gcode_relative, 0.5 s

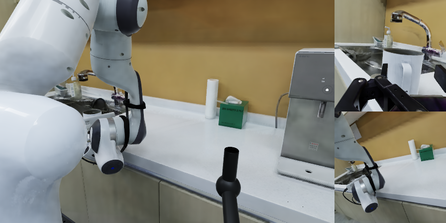R 478 425 80, 50 85 15, 85 -52 7, 67. Camera -111 -353 410, 79 53 -30, 56 -83 0

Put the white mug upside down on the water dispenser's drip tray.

G91 G1 X4.0 Y10.9 Z-0.8 A-0.4 B-0.2 C0.3 S66.9
